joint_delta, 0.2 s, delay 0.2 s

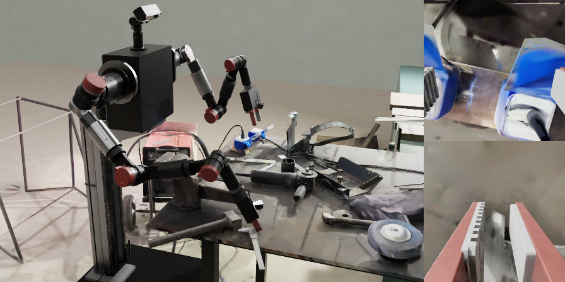R joints 143 -74 -97 -54 32 84 -34, 595 -334 18, 39 25 -88, 52 -85 -1, 15. L joints -115 -85 105 -133 -12 139 -23, 390 403 147, 29 -1 -96, -2 -100 1, 70. Camera 946 -1739 847, -32 88 -34, 94 34 0

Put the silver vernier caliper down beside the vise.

R506501502490499518505485 L497502496502497500502500
